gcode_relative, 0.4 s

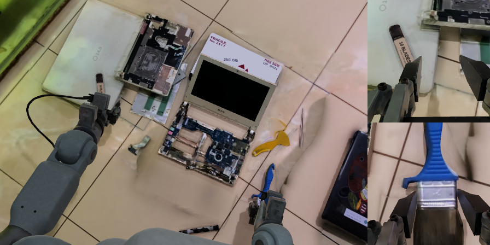R 277 -190 37, 40 -1 -92, -2 -100 0, 49. L 472 332 98, 69 -1 -73, -1 -100 0, 45. Camera 97 15 1467, 25 6 -97, 23 -97 0

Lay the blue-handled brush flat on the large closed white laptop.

T1 G91 G1 X15.8 Y26.6 Z26.9 A0.6 B-0.4 C16.4 S32.5
T2 G91 G1 X-13.5 Y-36.3 Z16.7 A0.5 B0.3 C-13.1 S44.8
